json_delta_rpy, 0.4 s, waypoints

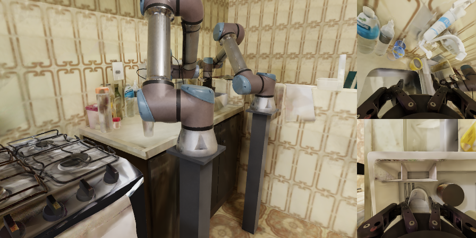R 497 -529 215, -1 0 -100, 100 -1 -1, 57. L 552 -108 381, 47 -64 -61, -16 -74 65, 87. Camera -404 1016 546, 59 -76 -28, -79 -61 0

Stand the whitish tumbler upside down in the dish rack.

{"right": {"position": {"x": -0.1, "y": 0.0, "z": -0.2}, "rotation": {"roll": 0.1, "pitch": -0.1, "yaw": 0.0}, "grip": 0.19}, "left": {"position": {"x": -48.6, "y": 178.7, "z": -70.5}, "rotation": {"roll": 21.3, "pitch": 16.9, "yaw": 13.2}, "grip": 1.00}}
